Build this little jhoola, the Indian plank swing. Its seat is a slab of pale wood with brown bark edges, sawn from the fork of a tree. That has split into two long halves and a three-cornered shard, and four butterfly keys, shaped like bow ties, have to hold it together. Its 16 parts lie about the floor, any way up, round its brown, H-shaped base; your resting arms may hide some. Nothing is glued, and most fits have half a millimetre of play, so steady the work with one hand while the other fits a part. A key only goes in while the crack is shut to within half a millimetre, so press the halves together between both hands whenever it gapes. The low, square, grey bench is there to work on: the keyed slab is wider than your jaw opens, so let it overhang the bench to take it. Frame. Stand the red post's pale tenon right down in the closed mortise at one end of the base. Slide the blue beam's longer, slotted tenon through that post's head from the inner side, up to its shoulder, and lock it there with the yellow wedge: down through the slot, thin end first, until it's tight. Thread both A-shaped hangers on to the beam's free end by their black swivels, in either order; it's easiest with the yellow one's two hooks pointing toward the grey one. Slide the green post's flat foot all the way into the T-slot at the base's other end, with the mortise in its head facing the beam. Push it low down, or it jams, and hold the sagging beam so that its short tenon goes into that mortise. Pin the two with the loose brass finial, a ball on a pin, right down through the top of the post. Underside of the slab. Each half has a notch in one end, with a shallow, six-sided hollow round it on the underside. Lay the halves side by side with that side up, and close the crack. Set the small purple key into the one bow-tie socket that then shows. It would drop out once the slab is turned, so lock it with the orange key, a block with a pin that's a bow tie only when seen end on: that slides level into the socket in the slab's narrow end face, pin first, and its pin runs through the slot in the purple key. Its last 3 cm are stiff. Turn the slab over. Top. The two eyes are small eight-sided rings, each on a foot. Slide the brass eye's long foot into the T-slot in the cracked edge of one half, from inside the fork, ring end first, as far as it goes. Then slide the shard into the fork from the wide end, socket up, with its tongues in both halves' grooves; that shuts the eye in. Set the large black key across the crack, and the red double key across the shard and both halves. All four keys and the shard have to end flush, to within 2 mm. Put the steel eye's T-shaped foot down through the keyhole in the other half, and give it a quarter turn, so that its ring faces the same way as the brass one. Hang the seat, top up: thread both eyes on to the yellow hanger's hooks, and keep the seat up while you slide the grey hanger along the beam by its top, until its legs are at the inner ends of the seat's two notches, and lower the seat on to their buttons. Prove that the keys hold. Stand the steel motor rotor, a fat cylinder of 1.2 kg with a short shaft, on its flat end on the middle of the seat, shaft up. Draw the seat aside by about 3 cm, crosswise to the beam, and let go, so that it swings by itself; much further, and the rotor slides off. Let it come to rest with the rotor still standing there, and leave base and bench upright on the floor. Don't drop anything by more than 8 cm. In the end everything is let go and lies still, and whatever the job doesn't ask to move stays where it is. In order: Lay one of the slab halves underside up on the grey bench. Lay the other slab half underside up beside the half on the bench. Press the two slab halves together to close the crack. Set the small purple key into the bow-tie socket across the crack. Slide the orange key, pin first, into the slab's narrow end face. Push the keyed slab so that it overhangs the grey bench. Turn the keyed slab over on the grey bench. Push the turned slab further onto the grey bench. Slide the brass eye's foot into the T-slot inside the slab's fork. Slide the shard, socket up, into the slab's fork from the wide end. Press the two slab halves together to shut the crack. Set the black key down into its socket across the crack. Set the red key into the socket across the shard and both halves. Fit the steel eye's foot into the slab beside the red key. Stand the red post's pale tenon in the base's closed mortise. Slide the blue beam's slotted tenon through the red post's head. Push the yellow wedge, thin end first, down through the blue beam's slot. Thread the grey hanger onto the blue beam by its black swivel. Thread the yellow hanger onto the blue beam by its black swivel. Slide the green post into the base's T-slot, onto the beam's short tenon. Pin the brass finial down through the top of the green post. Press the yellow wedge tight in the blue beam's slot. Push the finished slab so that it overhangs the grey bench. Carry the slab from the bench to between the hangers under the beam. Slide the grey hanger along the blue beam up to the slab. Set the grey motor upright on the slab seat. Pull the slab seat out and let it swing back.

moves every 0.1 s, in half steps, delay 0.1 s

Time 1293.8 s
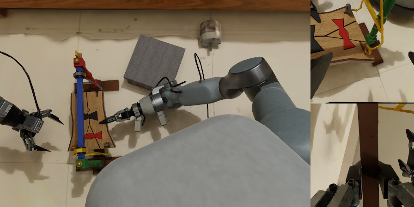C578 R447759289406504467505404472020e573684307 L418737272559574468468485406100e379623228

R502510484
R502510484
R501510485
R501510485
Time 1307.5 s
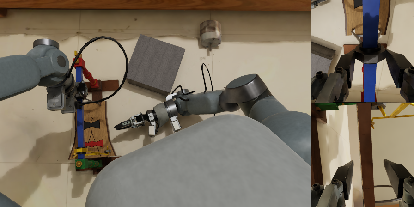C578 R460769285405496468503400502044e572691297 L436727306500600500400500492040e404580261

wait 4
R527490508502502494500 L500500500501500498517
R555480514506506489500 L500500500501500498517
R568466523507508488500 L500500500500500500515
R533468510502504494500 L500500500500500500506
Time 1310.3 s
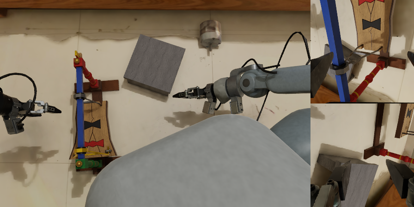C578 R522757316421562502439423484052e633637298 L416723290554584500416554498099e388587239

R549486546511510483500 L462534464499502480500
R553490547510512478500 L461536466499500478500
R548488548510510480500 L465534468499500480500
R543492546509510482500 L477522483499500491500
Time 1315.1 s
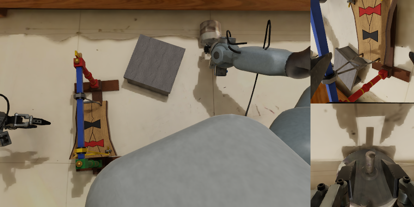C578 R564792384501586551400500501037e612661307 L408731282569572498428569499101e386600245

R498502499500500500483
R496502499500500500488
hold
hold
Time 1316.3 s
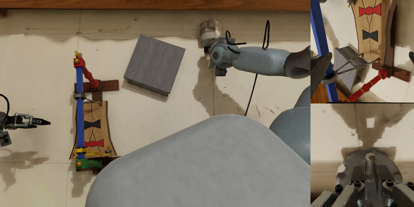C578 R564793384501586551400500501011e612662307 L408731282569572498428569499101e386600245

hold
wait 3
R500494500494500500490
R499490502487500501490
R498490493491500501490
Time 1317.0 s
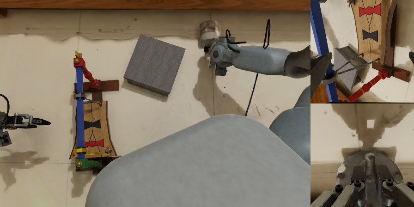C578 R564793383501588547400500501011e612661307 L408731282569572498428569499101e386600245

R500490487
R499494474
R502494467
R502496460
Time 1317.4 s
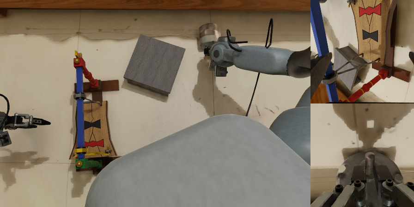C578 R563792378501589545400500502011e614660307 L408731282569572498428569499101e386600245

R500496460
R500496460
R501494458
R501494458
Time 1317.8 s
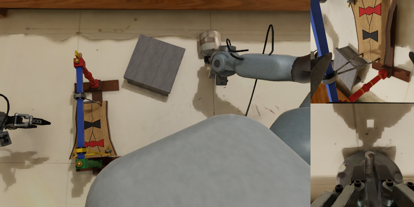C578 R563792369501589545400500502011e617659305 L408731282569572498428569499101e386600245

R501496458
R500496477
R501496479
R502496477
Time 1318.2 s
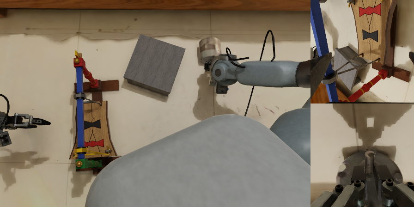C578 R563792362501589545400500502011e619658303 L408731282569572498428569499101e386600245

R503496475
R502496488
R503496491
R503496491
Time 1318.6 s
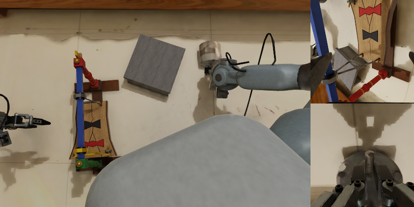C578 R563792358501589545400500502011e620658302 L408731282569572498428569499101e386600245

R502496488
R502496488
R502498488
R502498488
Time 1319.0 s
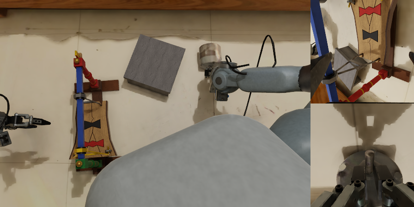C578 R563792355501589545400500502011e620658301 L408731282569572498428569499101e386600245

R503498493
R503498497
R504498501
R504498501
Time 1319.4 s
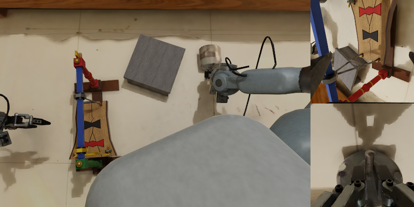C578 R563792354501589545400500501011e620658301 L408731282569572498428569499101e386600245

R504498501
R503498503
R503498503
R503498503
R492494505493512502490
R481488510487526501490
R470482517486530503490
R464482521486528503490
R468480524485528505490
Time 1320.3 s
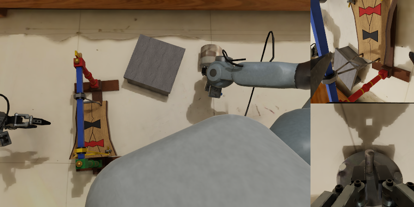C578 R561790353507593536402501518011e618659303 L408731282569572498428569499101e386600245

R469480527486528508490
R472480530486528508490
R474480531485528507490
R475480531486528510490
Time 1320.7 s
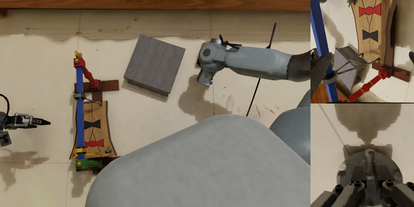C578 R556787356510597522407501538011e614661305 L408731282569572498428569499101e386600245

R477480532486528510490
R485486524492516505490
R491492518499506504490
R493496508
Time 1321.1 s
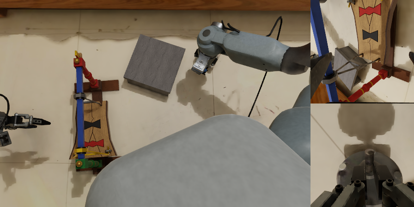C578 R554785360508599513414501551011e611662308 L408731282569572498428569499101e386600245

R493496506
R493496506
R493496506
R493498506
R494498504
R497498503
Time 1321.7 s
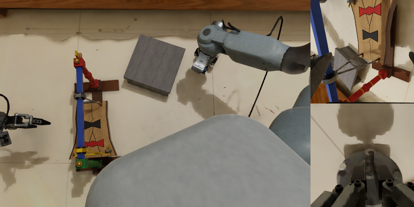C578 R554785360508599513414500552011e611662308 L408731282569572498428569499101e386600245

R497498503
R497498501
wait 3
R494492511492512504490
R488486521486526510490
R491484531484532513490
R497486531484532515490
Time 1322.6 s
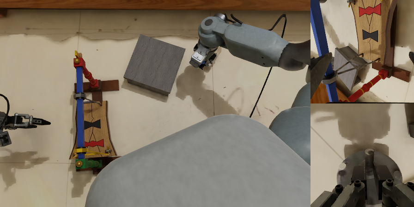C578 R551782363503600506421499561011e609663309 L408731282569572498428569499101e386600245

R502486529484532515490
R507488528484532515490
R510490525484532515490
R512490526485532518490
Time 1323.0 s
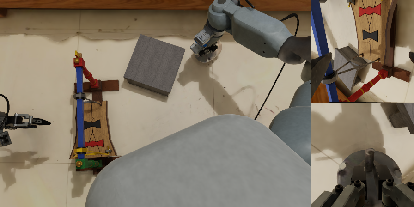C578 R550779368491599494437498577011e607663310 L408731282569572498428569499101e386600245

R515492523487530519490
R518494522487530519490
R522496517486532520490
R524496515488532521490
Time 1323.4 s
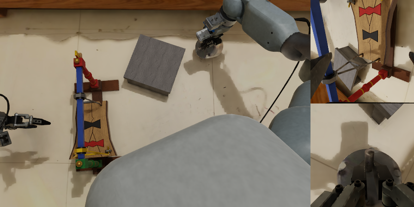C578 R551776374474596489455498589011e607663310 L408731282569572498428569499101e386600245

R526498512490530522490
R529500509490530522490
R531500507492532522490
R534502506493532523490
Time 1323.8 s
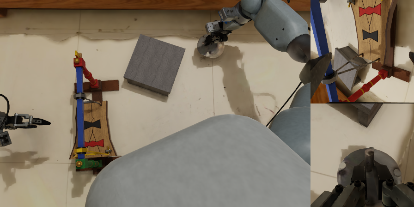C578 R554774377456589491475498597011e608665308 L408731282569572498428569499101e386600245

R535502503493530523490
R536502501496530522490
R535504498498532523490
R536504496499530525490
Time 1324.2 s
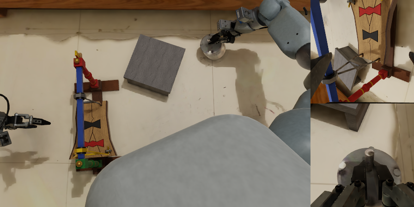C578 R559774379440580500497498600011e612667303 L408731282569572498428569499101e386600245

R533504493499530525490
R533504491502530524490
R532506488504530525490
R533506487504530525490
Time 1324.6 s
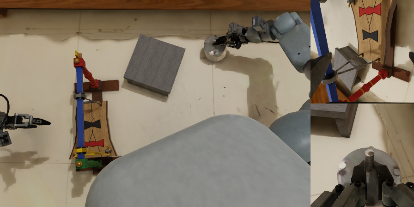C578 R564774378428568514518499598011e616670295 L408731282569572498428569499101e386600245

R526506486506528524490
R518506485506524519490
R516504487504520517490
R512504485505516515490e499524463
